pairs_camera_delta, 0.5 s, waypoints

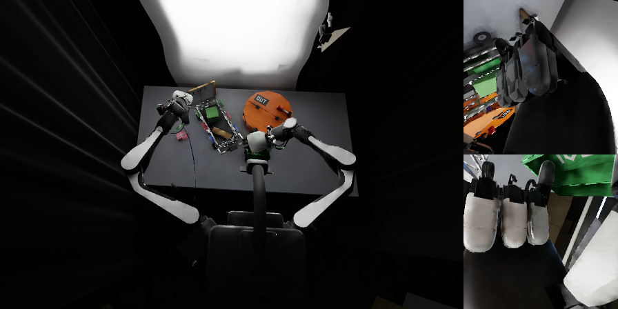R 130 -21 1192, 3 58 82, 99 -14 7, 62, tips 29 119 76, 32 32 83, 25 75 10, 40 75 -2, 55 74 -17. L -238 -194 1188, 39 51 77, -1 -83 55, 79, tips 29 -128 72, 32 -22 77, 16 -73 11, 30 -72 -4, 44 -72 -18. Camera 1192, 2 -31 -95

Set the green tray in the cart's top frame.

R: position x=-4 y=-2 z=-30 rotation rx=+1.1 ry=+1.0 rz=+3.4 grip=+16 | L: position x=+0 y=+0 z=+0 grip=+5 thumb thumb_x=+0 thumb_y=+1 thumb_z=+0 index index_x=+0 index_y=-1 index_z=+0
